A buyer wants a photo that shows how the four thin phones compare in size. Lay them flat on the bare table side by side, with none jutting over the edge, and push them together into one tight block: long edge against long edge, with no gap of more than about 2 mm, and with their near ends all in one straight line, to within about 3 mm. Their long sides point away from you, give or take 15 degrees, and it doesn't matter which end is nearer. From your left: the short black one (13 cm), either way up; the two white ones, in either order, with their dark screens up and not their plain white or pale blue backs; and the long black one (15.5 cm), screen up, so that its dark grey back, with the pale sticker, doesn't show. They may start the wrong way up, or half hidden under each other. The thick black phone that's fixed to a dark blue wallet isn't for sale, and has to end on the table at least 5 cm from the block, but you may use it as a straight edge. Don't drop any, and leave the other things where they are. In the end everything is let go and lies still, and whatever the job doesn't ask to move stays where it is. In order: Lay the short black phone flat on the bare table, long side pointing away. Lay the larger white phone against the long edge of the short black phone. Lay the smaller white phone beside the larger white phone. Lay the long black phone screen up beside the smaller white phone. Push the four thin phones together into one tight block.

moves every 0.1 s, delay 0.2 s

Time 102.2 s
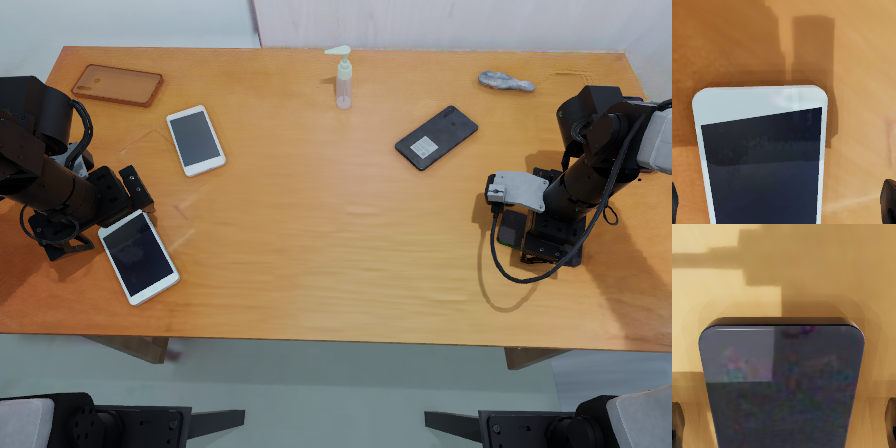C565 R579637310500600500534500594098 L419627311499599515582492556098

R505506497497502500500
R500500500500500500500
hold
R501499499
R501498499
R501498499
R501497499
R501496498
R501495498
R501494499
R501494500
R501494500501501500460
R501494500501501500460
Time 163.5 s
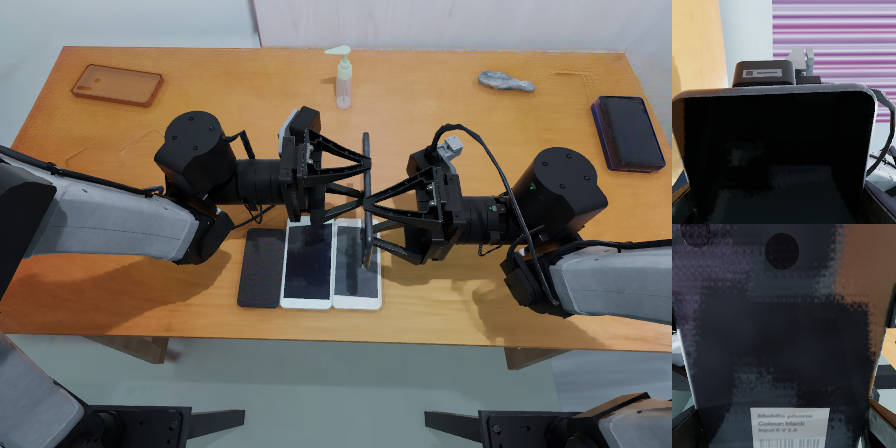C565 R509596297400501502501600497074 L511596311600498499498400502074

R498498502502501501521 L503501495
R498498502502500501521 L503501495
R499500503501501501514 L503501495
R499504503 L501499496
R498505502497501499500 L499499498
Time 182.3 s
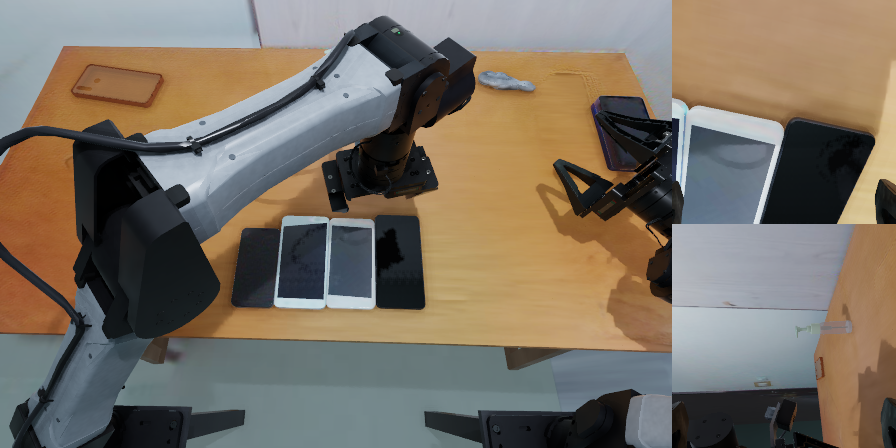C565 R582598328439502579499600497094 L515619318502600506598496521094

L486480522504498494500
L487479524505498493500
L487478527506498493500
L485477531507498492500
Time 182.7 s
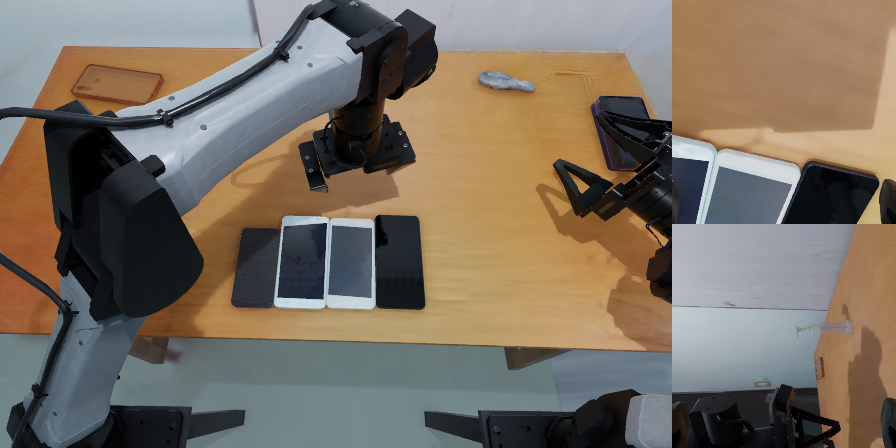C565 R582598328439502579499600497094 L507618328504600508596494528097

L489477527507499493500
L490477525506499494500
L493478522506500494500
L494483520505501495500
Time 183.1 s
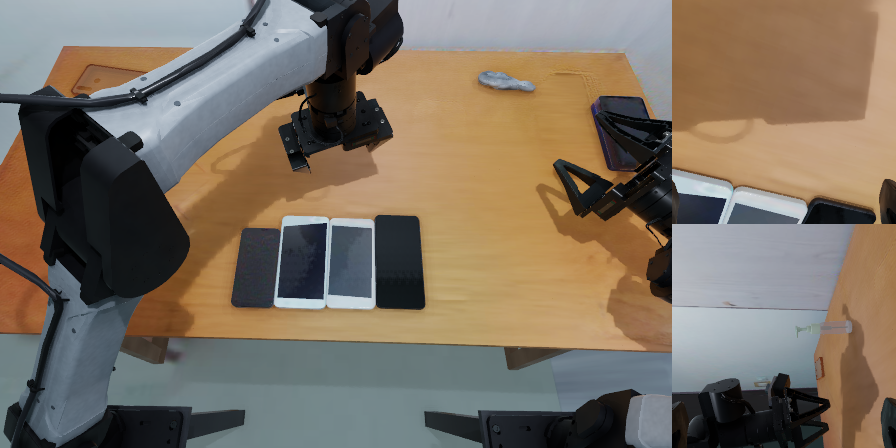C565 R582598328439502579499600497094 L501616337507599512594490533097

L491491517503500496500
L493493515502500497500
L496496511502501497500
L499497509502502497500
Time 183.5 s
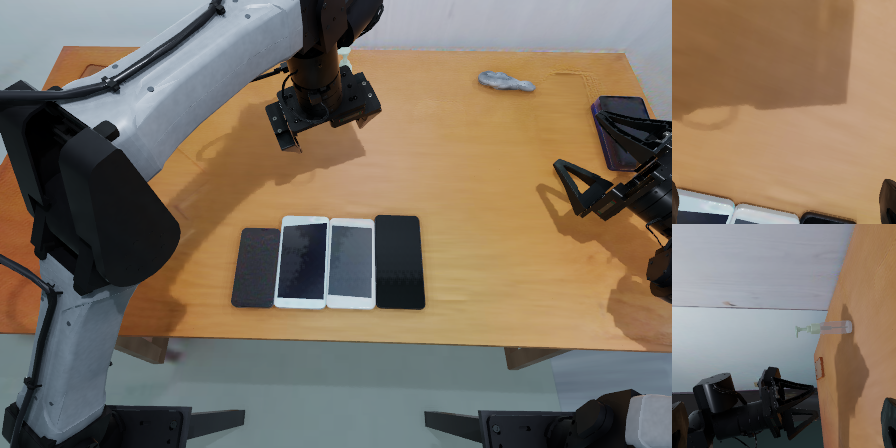C565 R582598328439502579499600497094 L497612343509598517592485535097

L500500507
L499500507501502498500
L499500509
L500500510501501498500
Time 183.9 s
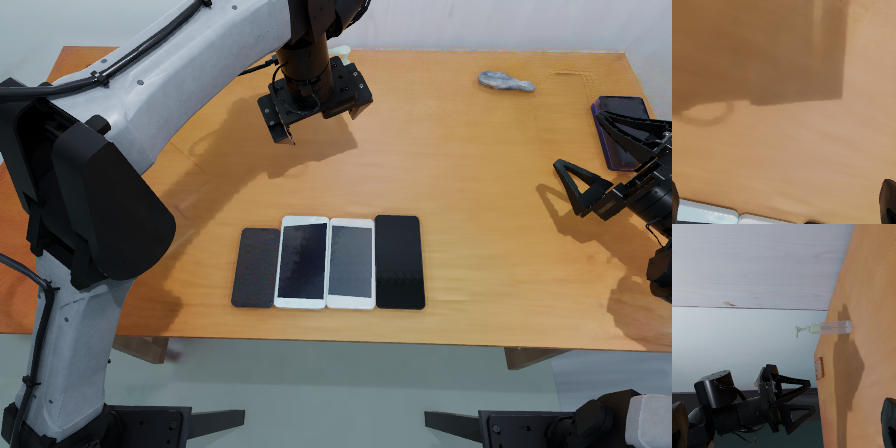C565 R582598328439502579499600497094 L495612346509598518592485536097

L501500508
L502502503
L504501500
L504501500
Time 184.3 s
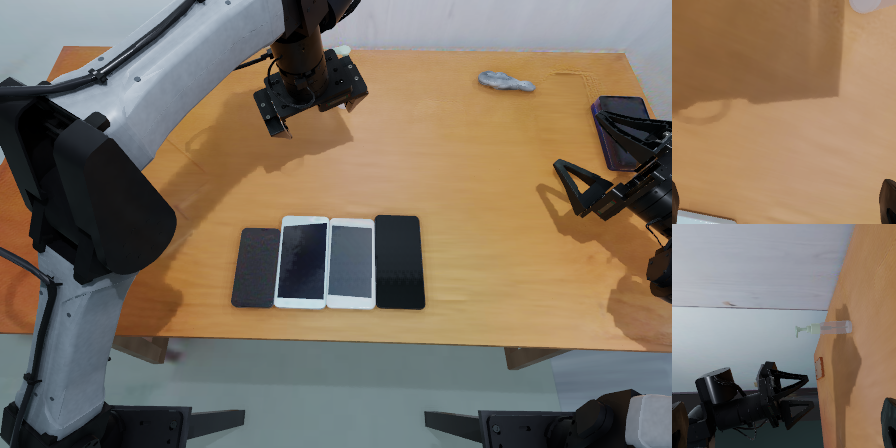C565 R582598328439502579499600497094 L494611348510598519591483537097

L504502500
L504501500
L504502500
L504502500
L504502500
L504502500
L504502500
L504502500
L504502500
L504502500
L504502500
L504502500
L504502500
L504502500
L504502500
L503501500
L503500501
L503500501
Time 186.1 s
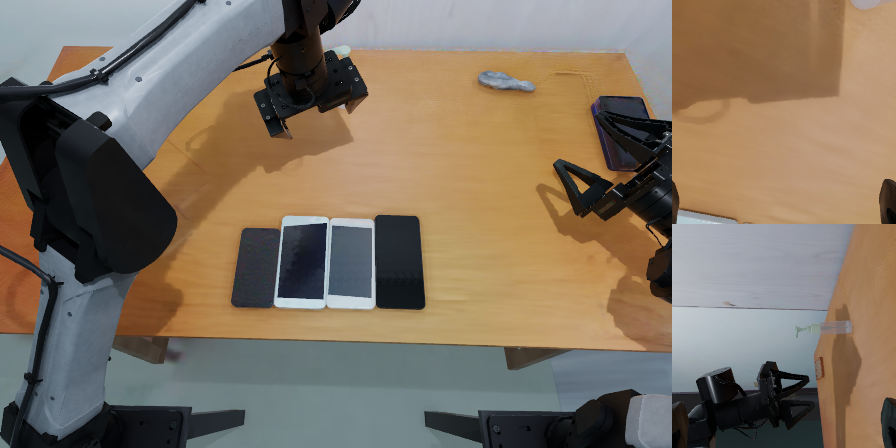C565 R582598328439502579499600497094 L494612348511598519592483536097

L502500501
L502500500
L502500500
L502500500
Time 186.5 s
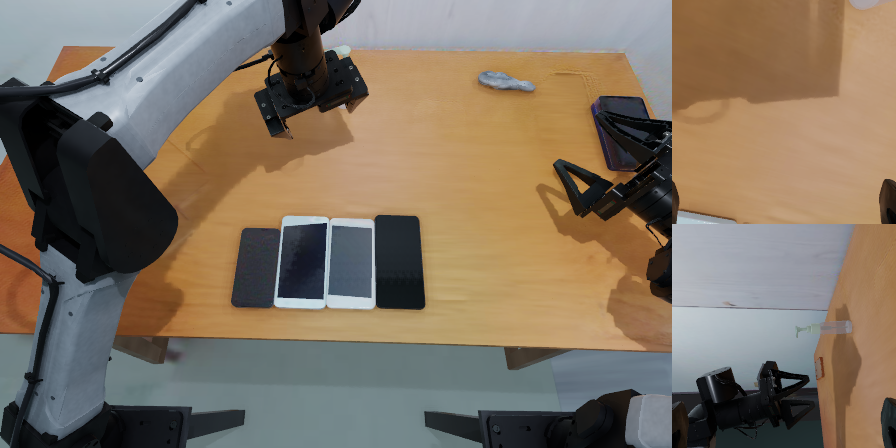C565 R582598328439502579499600497094 L494612348511598519592483536097

L501500494500503500486
L501501487499506500486
L499502472499509500460
L499493460500512499466
L499481460502512498484
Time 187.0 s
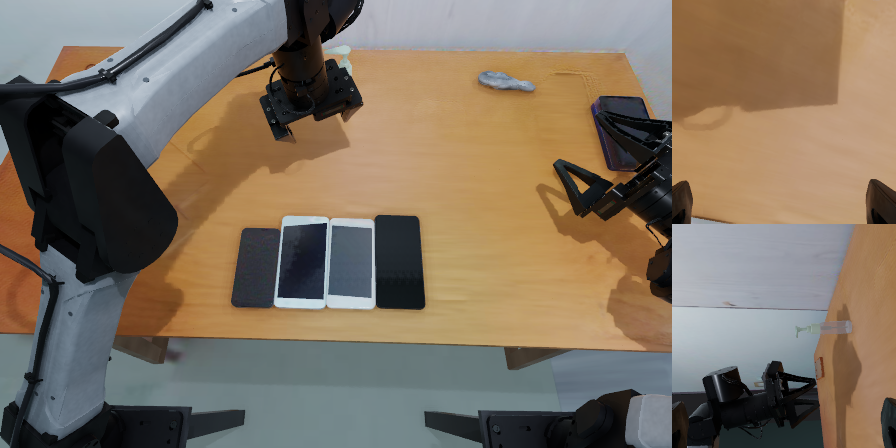C565 R582598328439502579499600497094 L493618346509599514593487534067

L504479458503513497472
L504487455503512498473
L502495451501512499487
L501497450500511499484
